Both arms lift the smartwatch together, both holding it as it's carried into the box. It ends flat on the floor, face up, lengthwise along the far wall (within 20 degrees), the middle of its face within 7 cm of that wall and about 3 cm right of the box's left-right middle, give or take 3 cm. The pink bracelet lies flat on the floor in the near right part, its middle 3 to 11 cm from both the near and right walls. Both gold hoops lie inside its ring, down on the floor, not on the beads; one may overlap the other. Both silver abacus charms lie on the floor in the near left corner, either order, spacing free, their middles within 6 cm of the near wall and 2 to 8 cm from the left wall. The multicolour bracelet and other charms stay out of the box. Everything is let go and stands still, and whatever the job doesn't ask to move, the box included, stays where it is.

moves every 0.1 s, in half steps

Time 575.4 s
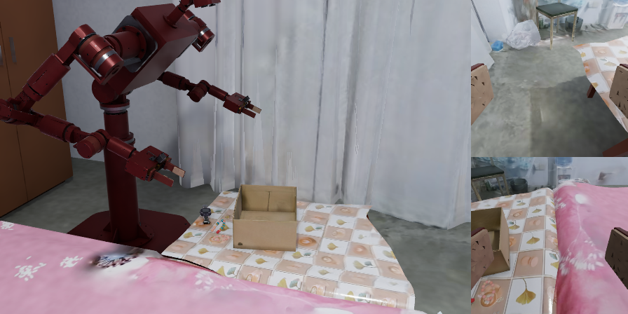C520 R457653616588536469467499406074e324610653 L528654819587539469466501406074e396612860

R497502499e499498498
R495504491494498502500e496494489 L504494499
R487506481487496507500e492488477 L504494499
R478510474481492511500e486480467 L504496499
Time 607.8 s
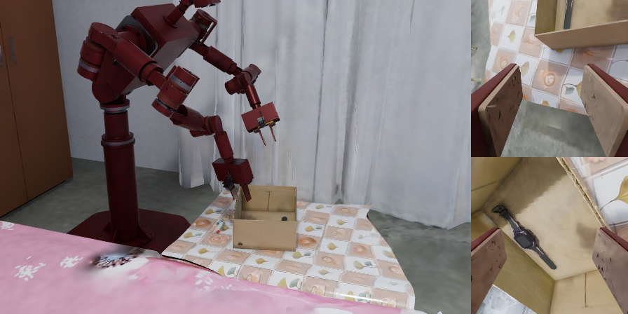C520 R509688657531595500430522568057e453587601 L538662737534579450409541502036e522610845

hold
Le495508498
Le495508498
hold
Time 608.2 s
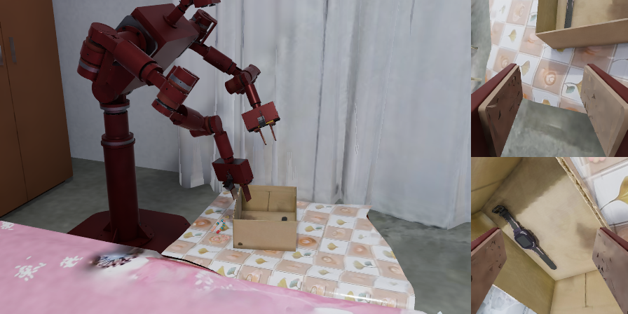C520 R509688656531595500430522568057e453587601 L539662738534579450409541502036e521610845

hold
hold
L496512495501500502500e497506492
L484544485503500509500e492514484
L467582472504502518500e485524471
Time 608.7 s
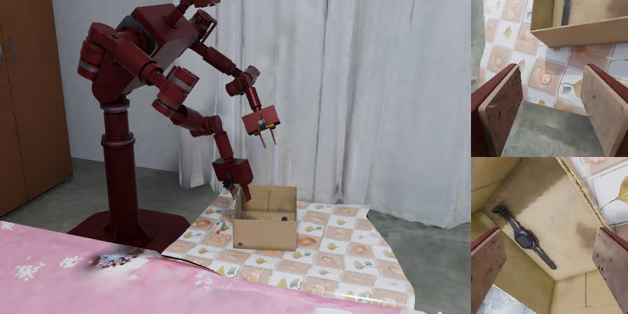C520 R509688656531595500430522568057e453587601 L537668736531581451407537502036e520612843

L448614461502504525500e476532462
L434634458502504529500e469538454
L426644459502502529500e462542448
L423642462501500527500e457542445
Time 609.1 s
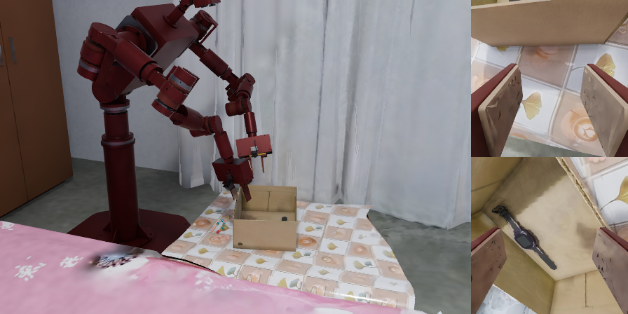C520 R509688656531595500430522568057e453587601 L524697728513587452402517504036e514620833

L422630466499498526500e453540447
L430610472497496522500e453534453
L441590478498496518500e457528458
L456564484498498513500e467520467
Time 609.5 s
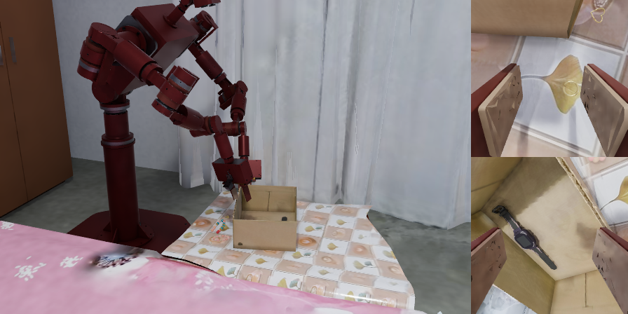C520 R509688656531595500430522568057e453587601 L512717723502587451400504502036e506626825

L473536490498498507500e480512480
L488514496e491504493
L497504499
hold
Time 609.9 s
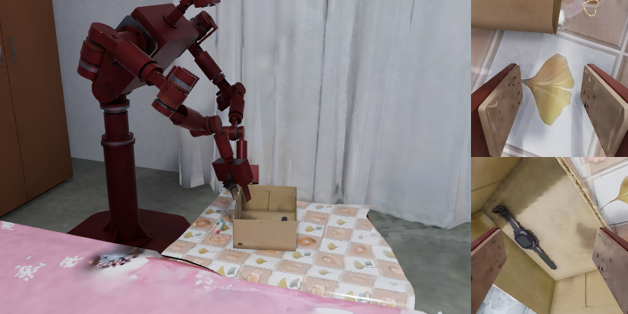C520 R509688656531595500430522568057e453587601 L509722722500587450400500501036e503627822

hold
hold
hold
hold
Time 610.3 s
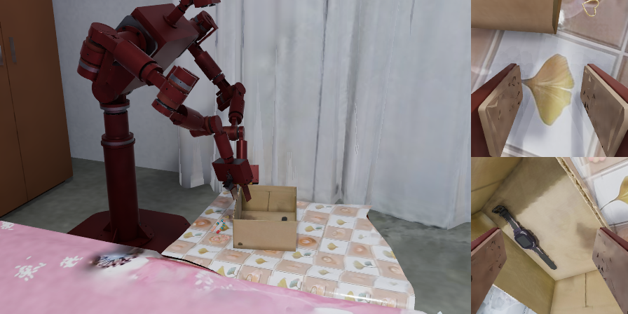C520 R509688656531595500430522568057e453587601 L509722722500587450400500501036e503627822

hold
L500476500500500500534
L498452501500500500534
L500446500500500500510
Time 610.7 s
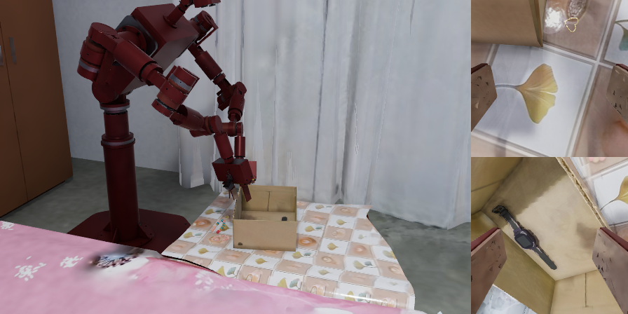C520 R509688656531595500430522568057e453587601 L506716721499587450400500502070e505626824

L504448501
L502446499
L503446501
L503468501
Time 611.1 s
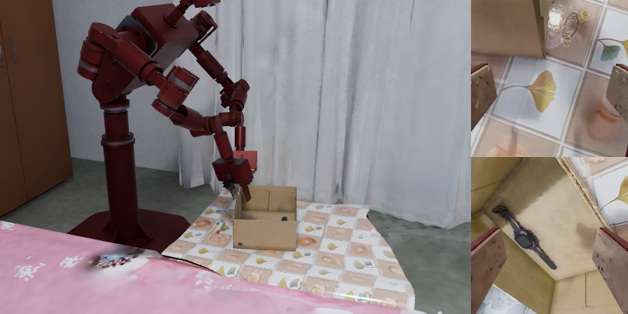C520 R509688656531595500430522568057e453587601 L507706721499587450400500502070e508624826

L502492499
hold
hold
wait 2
L501502502502502499500e500500500
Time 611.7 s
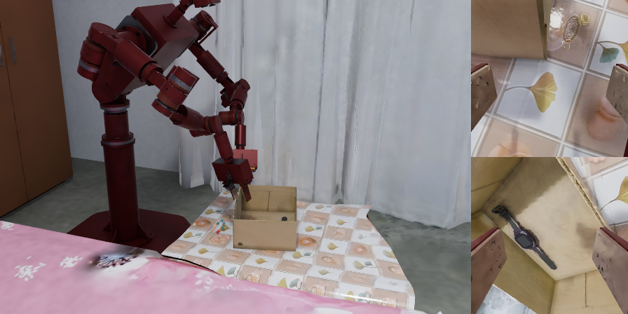C520 R509688656531595500430522568057e453587601 L507705721499587450400500502070e509624826

L502512506504506499500e499502496
L503524509504510499500e496504495
L503534514506516500500e494506494
L503538516508520499500e490506491
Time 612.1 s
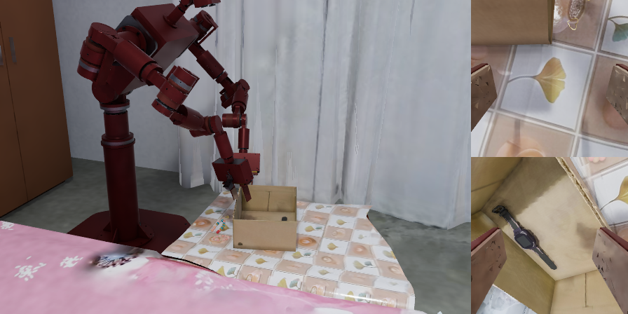C520 R509688656531595500430522568057e453587601 L509711724496589454401502512070e508624826

L502540516506520500500e490506489
L500540519504520501500e488506491
L498538518503520501500e488508491
L495534515503518501500e490506489
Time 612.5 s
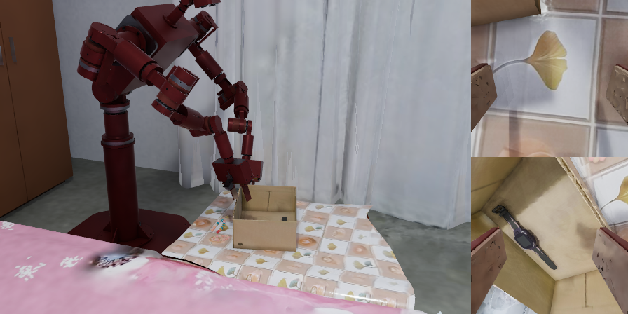C520 R509688656531595500430522568057e453587601 L510719728489590458404501527070e506626824

L496528512501516502500e490506491
L497520510501512502500e493504492
L498512505e496502495
L498504501e499500498
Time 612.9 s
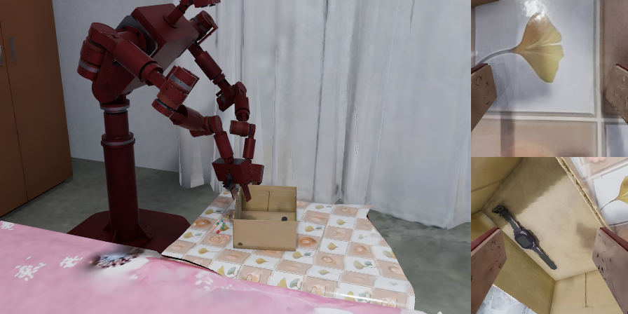C520 R509688656531595500430522568057e453587601 L509722729486590460406500534070e505626822

hold
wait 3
L498504501500502500494
L498506501498502501494
L500506500498500501489
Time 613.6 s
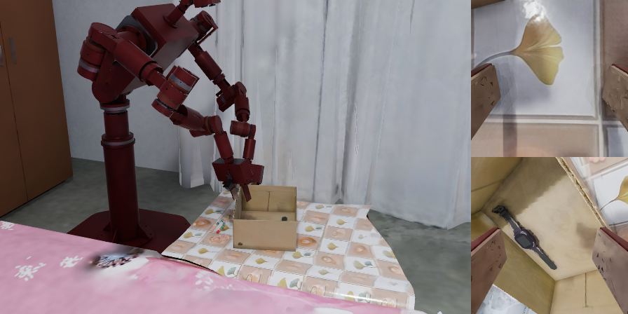C520 R509688656531595500430522568057e453587601 L509723729485590459406500534062e504627822

L498506501500500500489
L498504501500502500489
L500504500500502500489
L500504500501500502489
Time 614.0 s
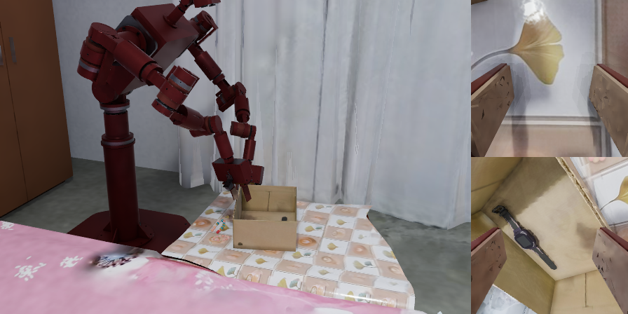C520 R509688656531595500430522568057e453587601 L509724729485590459406500535045e504627822

L500504500500500500489
L500504500500500500489
L500506500500500500489
L500504500500500500489
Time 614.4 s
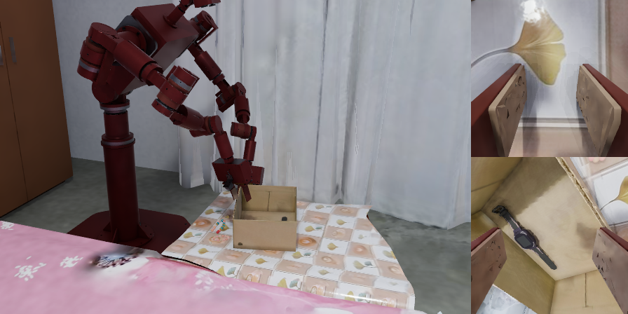C520 R509688656531595500430522568057e453587601 L509725729485590459406500534028e504627821

L500504500500500500489
L500504500500500500489
L500504500500500500490
L500502500500500500494
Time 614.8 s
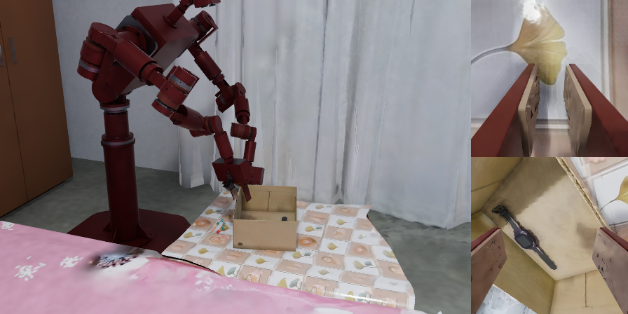C520 R509688656531595500430522568057e453587601 L509725729485590459406500534014e504627821

hold
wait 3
L500502500
hold
hold
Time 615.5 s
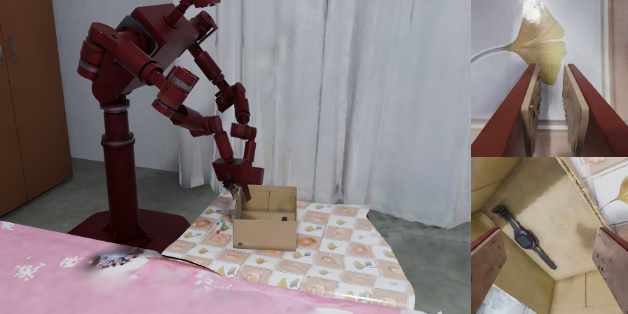C520 R509688656531595500430522568057e453587601 L509726729485590459406500534012e504627821

hold
hold
hold
hold
L500502500
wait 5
L500502500
hold
hold
hold
hold
L500486500
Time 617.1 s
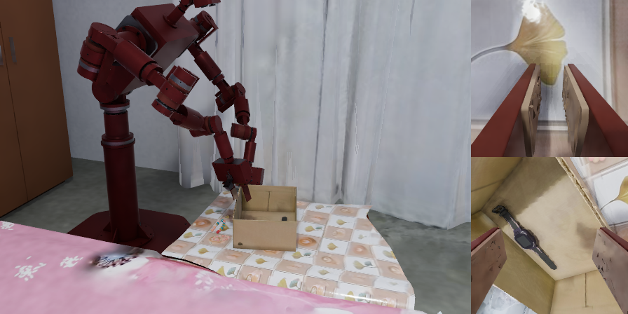C520 R509688656531595500430522568057e453587601 L509726729485590459406500534012e504627821

L500472500
L501482502
L503496503
hold
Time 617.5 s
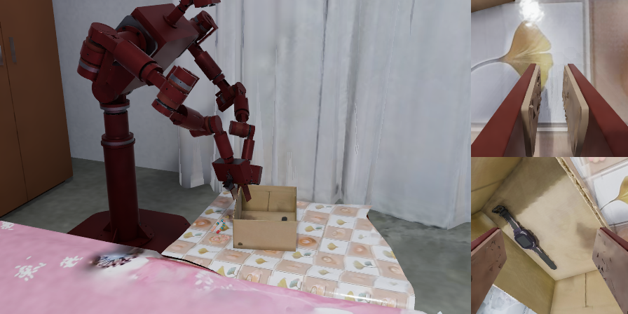C520 R509688656531595500430522568057e453587601 L507723728484590459407499536012e504627824

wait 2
L514504540e499506534
L541506615e494510602
L548506634502498499500e490508616
L526504572e494502560
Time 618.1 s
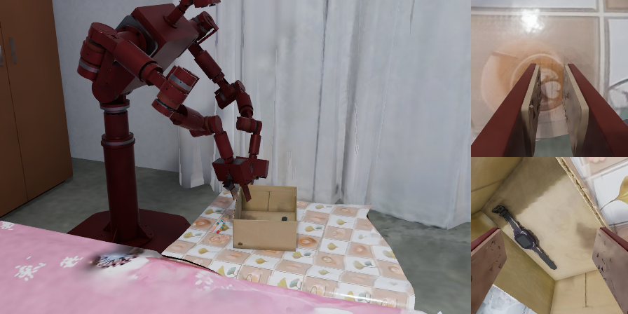C520 R509688656531595500430522568057e453587601 L516724748485590460406500534012e504628838

L505500515
L500500500
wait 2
L500506500
L500514500
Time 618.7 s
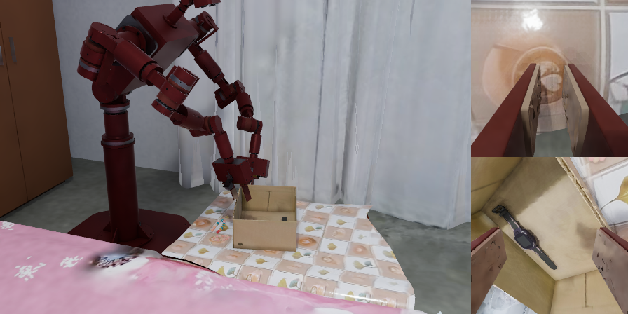C520 R509688656531595500430522568057e453587601 L516724749486590459406500534012e503628839

L500512500
L500506500
L498502494
L494502489
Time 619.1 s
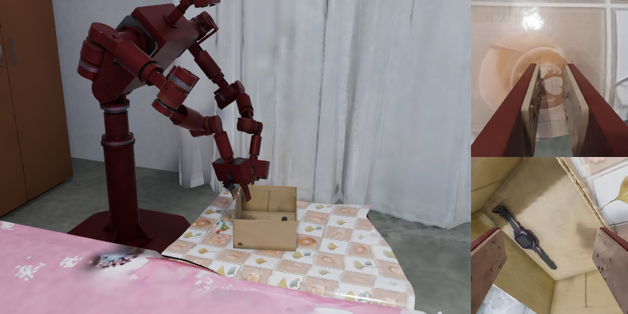C520 R509688656531595500430522568057e453587601 L516725748485590459406500534012e503628838

L493502487
L495500487
L495500487
L495500487
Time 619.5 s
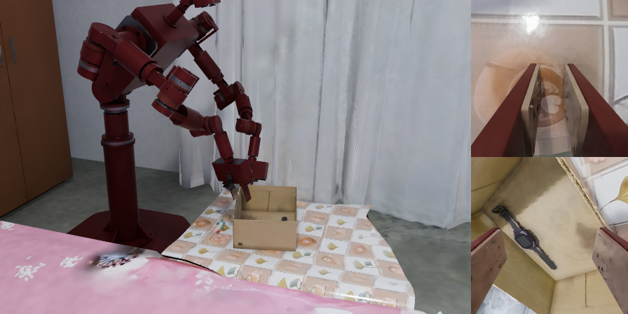C520 R509688656531595500430522568057e453587601 L515726746485590459406500534012e503629836

L495500487
L495500487
L495500487
L495500487
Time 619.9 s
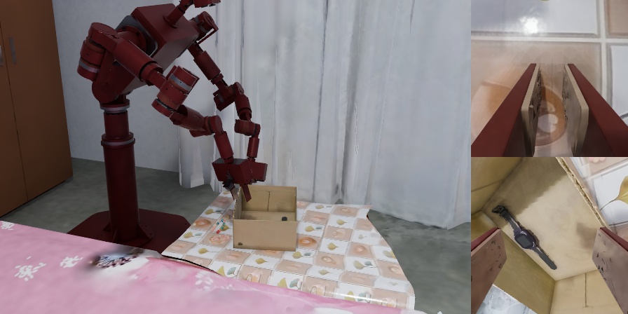C520 R509688656531595500430522568057e453587601 L513726743485590459406500534012e502629833

L495500487
L495500487
L495500487
L495500487
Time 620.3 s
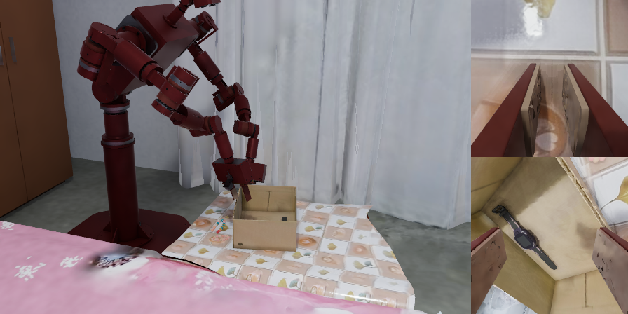C520 R509688656531595500430522568057e453587601 L512726740485590459406500534012e502629831

L495500487
L495500487
L495500487
L495500487
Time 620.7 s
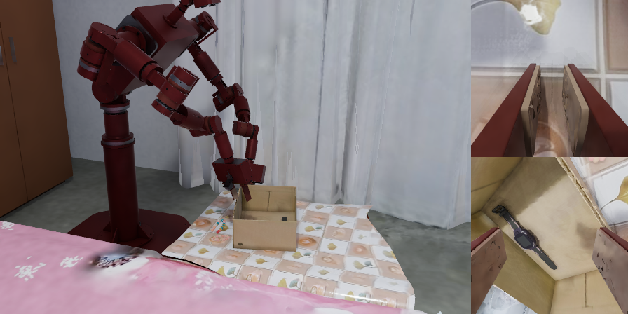C520 R509688656531595500430522568057e453587601 L511726737485590459406500534012e501629828

L495502487
L495500487
L497500492
L498500494
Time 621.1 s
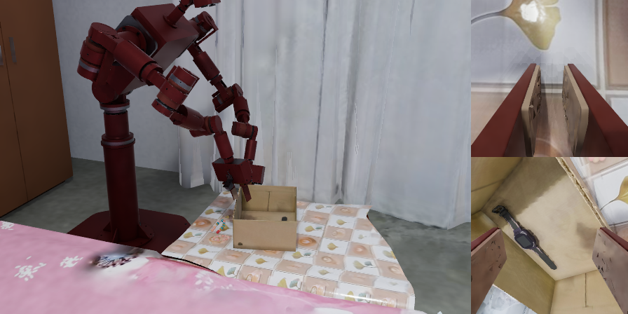C520 R509688656531595500430522568057e453587601 L510726735485590459406500534012e501629826

L497500492
L497500492
L497500492
L499500492
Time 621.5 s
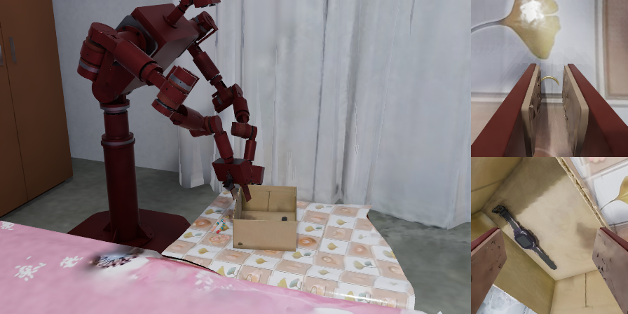C520 R509688656531595500430522568057e453587601 L510726733485590459406500534012e501629825

L497502492
L498502494
L498500494
L499500496
